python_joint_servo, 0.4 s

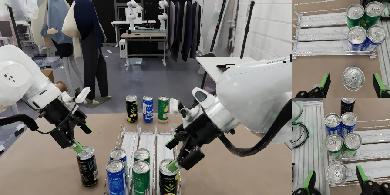R joints 51 -35 -12 -159 45 147 -80, 299 -74 175, 3 67 -75, 100 -4 0, 77. L joints -44 -29 25 -149 -25 132 87, 379 177 169, -1 -55 -84, -100 4 -1, 81. Camera -140 -21 567, 90 1 -43, 1 -100 -1
right.servo_j([0.896, -0.607, -0.202, -2.773, 0.786, 2.558, -1.400])
right.gripper.move(0.077)
left.servo_j([-0.776, -0.500, 0.431, -2.593, -0.438, 2.295, 1.525])
left.gripper.move(0.081)

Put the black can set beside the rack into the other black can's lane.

right.servo_j([0.875, -0.604, -0.181, -2.771, 0.803, 2.549, -1.412])
right.gripper.move(0.078)
left.servo_j([-0.759, -0.506, 0.421, -2.595, -0.409, 2.276, 1.505])
